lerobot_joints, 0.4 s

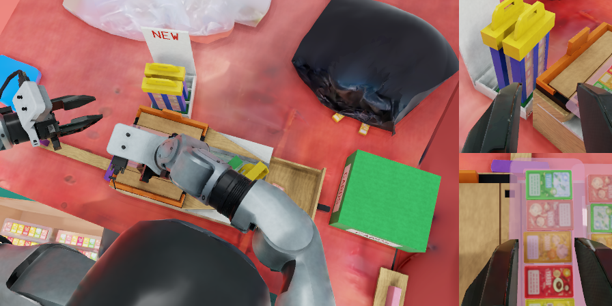R joints -91 12 72 34 43 46 27, 185 207 119, -9 56 -82, 99 17 1, 29. L joints 28 74 7 19 -71 -28 -60, 211 312 180, 74 -57 -34, -61 -79 1, 30. Camera 115 -1 788, 22 11 -97, 46 -89 0
{"right_j1.pos": -90.9, "right_j2.pos": 12.5, "right_j3.pos": 72.0, "right_j4.pos": 33.7, "right_j5.pos": 42.5, "right_j6.pos": 46.2, "right_j7.pos": 27.4, "right_grip.pos": 35, "left_j1.pos": 27.6, "left_j2.pos": 74.5, "left_j3.pos": 6.7, "left_j4.pos": 18.8, "left_j5.pos": -71.4, "left_j6.pos": -27.7, "left_j7.pos": -59.9, "left_grip.pos": 36}

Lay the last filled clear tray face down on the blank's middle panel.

{"right_j1.pos": -90.9, "right_j2.pos": 12.9, "right_j3.pos": 72.7, "right_j4.pos": 34.9, "right_j5.pos": 42.3, "right_j6.pos": 45.4, "right_j7.pos": 28.6, "right_grip.pos": 54, "left_j1.pos": 27.6, "left_j2.pos": 74.5, "left_j3.pos": 6.7, "left_j4.pos": 18.8, "left_j5.pos": -71.4, "left_j6.pos": -27.7, "left_j7.pos": -59.9, "left_grip.pos": 36}
